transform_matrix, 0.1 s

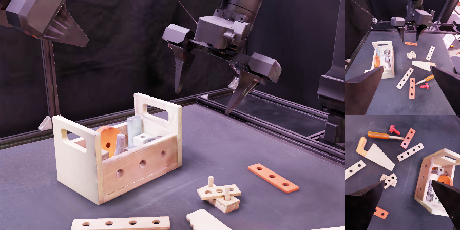R 15 -98 184, 2 44 -90, 88 42 23, 86. L 28 122 303, 6 -79 -62, -100 -7 -1, 86. Camera -483 320 389, 76 -55 -34, -58 -81 0
right matrix: -0.477 0.879 0.023 0.015 0.794 0.420 0.439 -0.098 0.376 0.228 -0.898 0.184; gripper: 0.086
left matrix: 0.038 -0.997 0.063 0.028 -0.614 -0.073 -0.786 0.122 0.788 -0.009 -0.615 0.303; gripper: 0.086

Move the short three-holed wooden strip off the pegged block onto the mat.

right matrix: -0.687 0.727 0.019 0.007 0.703 0.657 0.272 -0.097 0.185 0.200 -0.962 0.138
left matrix: 0.037 -0.997 0.063 0.028 -0.614 -0.073 -0.786 0.122 0.788 -0.010 -0.615 0.303
